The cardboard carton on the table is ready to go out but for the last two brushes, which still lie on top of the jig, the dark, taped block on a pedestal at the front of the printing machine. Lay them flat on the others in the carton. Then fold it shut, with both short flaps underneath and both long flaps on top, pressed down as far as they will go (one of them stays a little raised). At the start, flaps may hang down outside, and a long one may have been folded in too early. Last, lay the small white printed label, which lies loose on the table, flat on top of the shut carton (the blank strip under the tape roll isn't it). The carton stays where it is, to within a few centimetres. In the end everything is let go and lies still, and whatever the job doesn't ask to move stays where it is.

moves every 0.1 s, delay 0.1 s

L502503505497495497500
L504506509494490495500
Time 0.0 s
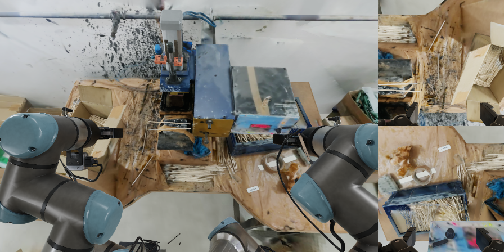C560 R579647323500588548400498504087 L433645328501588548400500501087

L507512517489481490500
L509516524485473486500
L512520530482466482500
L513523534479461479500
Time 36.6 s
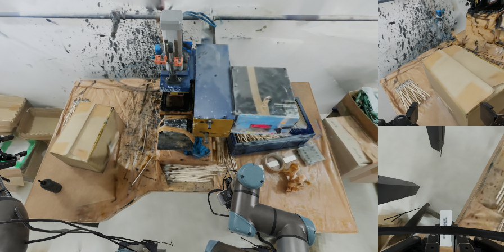C560 R542727293500600500454500589018 L337685337549558565572516432087

R388478471500485500500
R385478479500485500500
R384478490500485500500
R382478499500485500500
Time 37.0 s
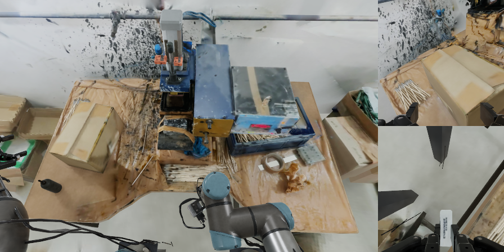C560 R515722286500600500444500583018 L337685337549558565572516432087

R382478508501485500500
R382478516501484500500
R383478524501484501500
R385479530501484501500
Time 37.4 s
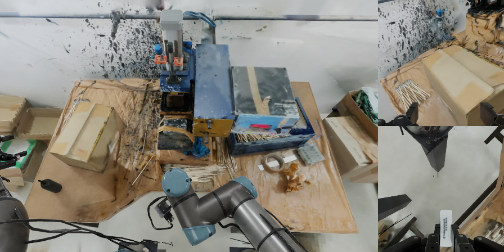C560 R487717287500600500434500575018 L337685337549558565572516432087

R387479538501485501500
R389480543502485502500
R392480550502485502500
R395480556503485503500
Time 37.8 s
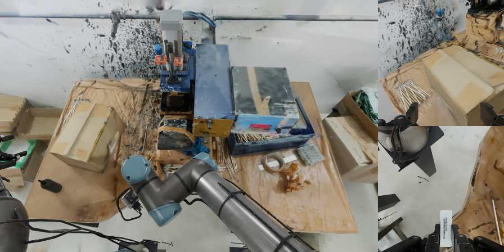C560 R460712296499600501424499566018 L337685337549558565572516432087

R398480561503485503500
R401481566503486503500
R403481569503486503500
R404481570503486504500
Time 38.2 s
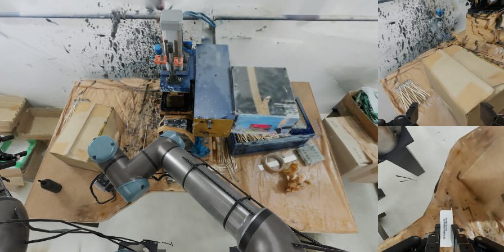C560 R439707309497600503418496557018 L337685337549558565572516432087

R405481571504486504500
R406481572504486504500
R407482571504486504500
R407482571504486504500
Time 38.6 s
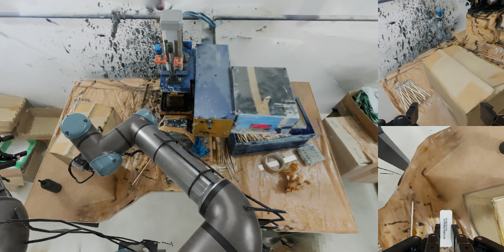C560 R416703326494600505412492547018 L337685337549558565572516432087

R416484564503488503500
R425486557503489503500
R447490540502492502500
R466494525501495501500
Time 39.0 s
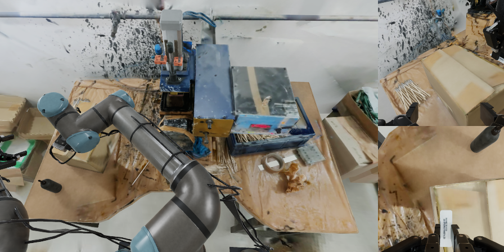C560 R392698344490599507407488535018 L337685337549558565572516432087

R482497513500497501500
R491498506
R496499503
R498500501
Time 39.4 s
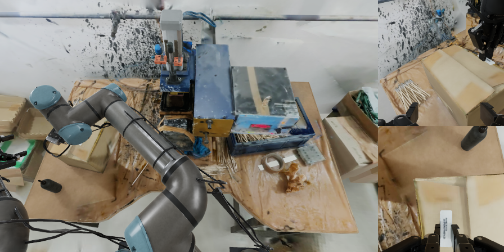C560 R386697349489599508406487532018 L337685337549558565572516432087

hold
hold
hold
hold
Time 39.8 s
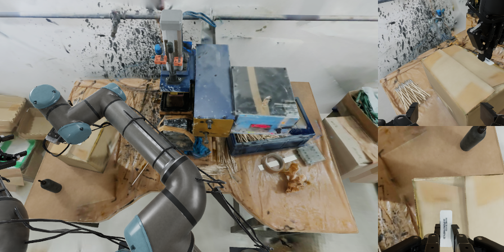C560 R385697349488599507406487532018 L337685337549558565572516432087

R501509500499500498500
R501518500499500497500
R501523500498500497500
R500525500499500497500
R500520499499500498515
R500514499500500499515
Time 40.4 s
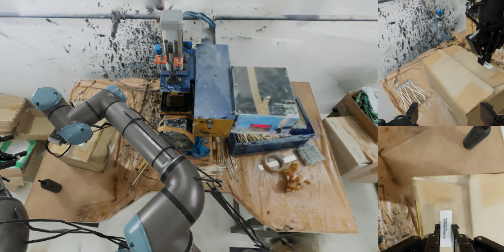C560 R386701349490599506406489532018 L337685337549558565572516432087

R500509499500500499515
R500505499500500500515
R499503499500500500509
R499502499
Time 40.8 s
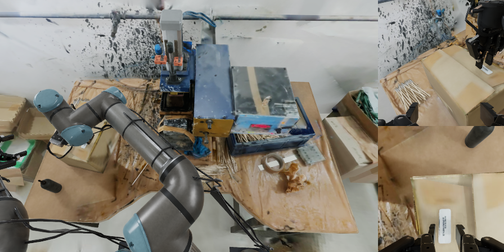C560 R386704349491599506406490532033 L337685337549558565572516432087

hold
hold
R500492499500500500507
R501484499501500501507
R507468496501500502518
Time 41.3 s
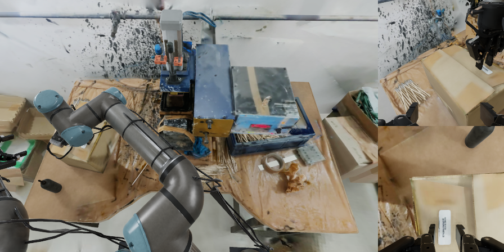C560 R385704349491599506406490532033 L337685337549558565572516432087

R511453493502500503518
R521444488502500503520
R529442483502500503517
R531449482502500503514
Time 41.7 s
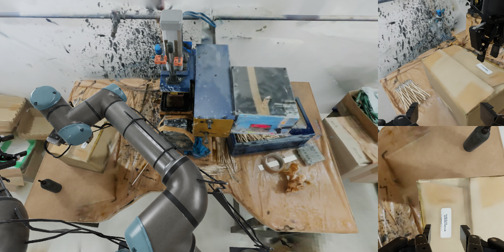C560 R388696347489599507406488532048 L337685337549558565572516432087

R530456482502500502508
R522469487501500502506
R515479492
R509487496
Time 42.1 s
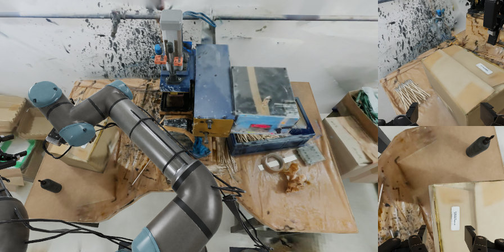C560 R394686343488599508406486532059 L337685337549558565572516432087

R505491499
R503494500
R502495500
R501496500
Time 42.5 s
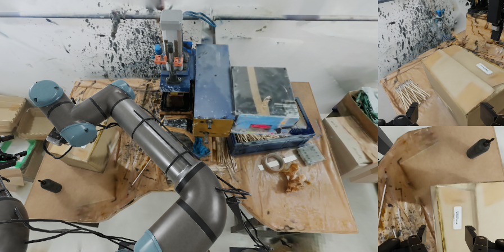C560 R396684342487599508406485532059 L337685337549558565572516432087

R501497500
hold
hold
hold
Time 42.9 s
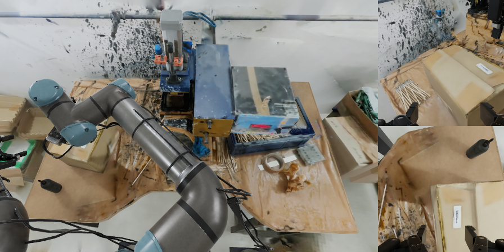C560 R396683342487599508406485532059 L337685337549558565572516432087

hold
hold
hold
hold
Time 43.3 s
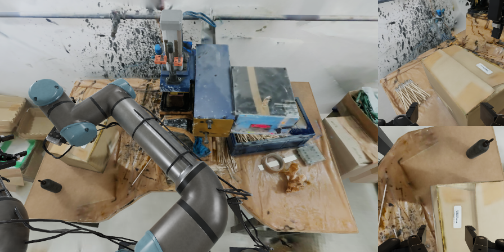C560 R396683342487599508406485532059 L337685337549558565572516432087

hold
hold
hold
hold
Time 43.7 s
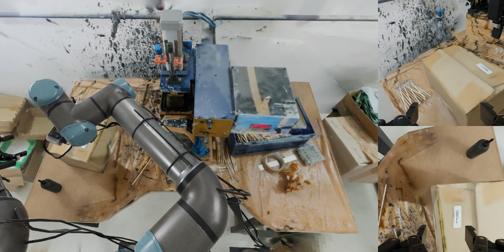C560 R396683342487599508406485532059 L337685337549558565572516432087

hold
hold
hold
hold
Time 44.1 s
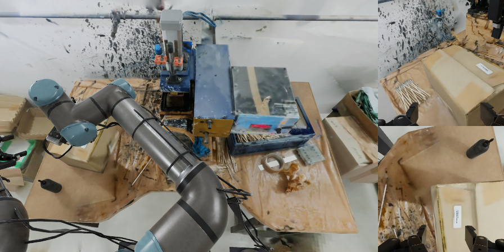C560 R396683342487599508406485532059 L337685337549558565572516432087

done
